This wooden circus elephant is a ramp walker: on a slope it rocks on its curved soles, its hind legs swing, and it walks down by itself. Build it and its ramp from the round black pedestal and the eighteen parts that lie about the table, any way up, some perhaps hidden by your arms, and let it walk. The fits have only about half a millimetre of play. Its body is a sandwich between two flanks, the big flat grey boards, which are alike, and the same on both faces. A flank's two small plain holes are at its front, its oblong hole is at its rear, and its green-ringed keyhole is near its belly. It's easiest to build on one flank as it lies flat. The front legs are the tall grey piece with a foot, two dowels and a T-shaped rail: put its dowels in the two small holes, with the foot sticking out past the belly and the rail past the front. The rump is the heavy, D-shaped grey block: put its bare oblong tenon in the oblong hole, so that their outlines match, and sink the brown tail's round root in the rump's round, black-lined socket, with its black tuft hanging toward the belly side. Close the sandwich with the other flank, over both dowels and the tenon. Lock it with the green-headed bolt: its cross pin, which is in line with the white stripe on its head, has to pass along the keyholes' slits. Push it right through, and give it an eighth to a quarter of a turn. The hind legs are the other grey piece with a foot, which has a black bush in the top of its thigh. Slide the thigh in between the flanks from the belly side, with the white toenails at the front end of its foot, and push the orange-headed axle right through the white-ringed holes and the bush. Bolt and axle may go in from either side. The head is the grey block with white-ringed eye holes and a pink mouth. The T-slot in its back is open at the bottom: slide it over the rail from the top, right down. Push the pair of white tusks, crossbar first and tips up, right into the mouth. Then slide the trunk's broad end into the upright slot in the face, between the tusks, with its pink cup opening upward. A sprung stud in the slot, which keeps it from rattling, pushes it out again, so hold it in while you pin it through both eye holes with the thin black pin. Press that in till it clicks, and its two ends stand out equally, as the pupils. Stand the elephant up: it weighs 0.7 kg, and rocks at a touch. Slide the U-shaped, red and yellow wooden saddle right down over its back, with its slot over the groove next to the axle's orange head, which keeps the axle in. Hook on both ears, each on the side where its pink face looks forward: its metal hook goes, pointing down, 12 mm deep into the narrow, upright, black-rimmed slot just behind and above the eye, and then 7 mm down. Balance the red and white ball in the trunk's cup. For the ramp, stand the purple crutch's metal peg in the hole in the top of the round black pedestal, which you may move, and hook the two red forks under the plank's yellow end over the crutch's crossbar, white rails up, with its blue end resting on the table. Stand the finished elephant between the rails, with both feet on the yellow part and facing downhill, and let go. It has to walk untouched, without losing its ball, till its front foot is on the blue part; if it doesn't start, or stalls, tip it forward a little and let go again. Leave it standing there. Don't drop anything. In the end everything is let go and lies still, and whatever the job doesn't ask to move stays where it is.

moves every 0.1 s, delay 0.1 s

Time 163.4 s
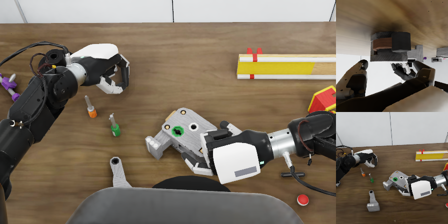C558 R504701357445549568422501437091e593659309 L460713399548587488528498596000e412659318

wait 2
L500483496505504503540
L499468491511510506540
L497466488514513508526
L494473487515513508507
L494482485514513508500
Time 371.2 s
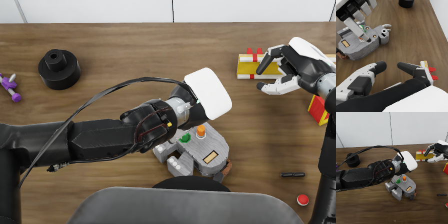C558 R533687383422561508505493600021e552690298 L500692363486597518583502555093e423651327

L507512493
L507511493500501501500
L505508496
L505508497502500502500e510523490
L504509497e511527487
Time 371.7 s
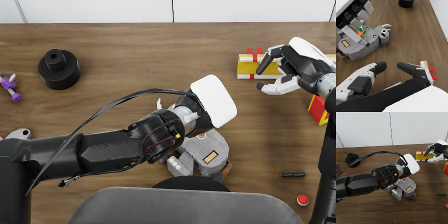C558 R533687383422561508505493600021e552690298 L501695361483596521583502555093e426659324

L505509494
L503505496
Le504507497
Le504505498
hold
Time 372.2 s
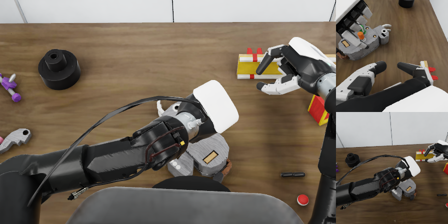C558 R533687383422561508505493600021e552690298 L502698360484597520583503556093e428665321

hold
hold
L500505502
L499510502
L498511501e504517489
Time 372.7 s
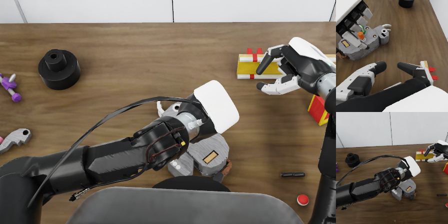C558 R533687383422561508505493600021e552690298 L502699360484597520583502556093e428667320

L499510500e506519487
L500508499
L499508500499499500500
L498507502
L499507501e504512491
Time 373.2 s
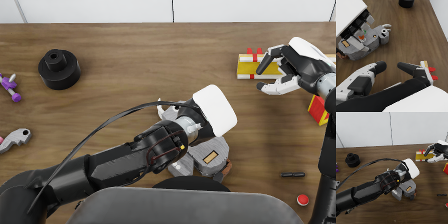C558 R533687383422561508505493600021e552690298 L502703361483596520583503556093e429672316

L500505500500500500485e504511492
L501504499499499499485
L500501500499499500493
hold
hold
